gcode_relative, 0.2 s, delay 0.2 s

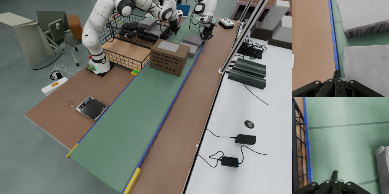R 433 168 174, 23 34 -91, 97 -11 20, 0. L 729 137 168, 8 -45 -89, -99 10 -13, 0. Camera 879 -1129 872, -32 51 -80, 85 52 -1

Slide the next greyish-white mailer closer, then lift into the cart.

T1 G91 G1 X0.3 Y0.2 Z1.3
T2 G91 G1 X-30.8 Y3.7 Z-0.3 A0.0 B0.0 C0.0 S0.0
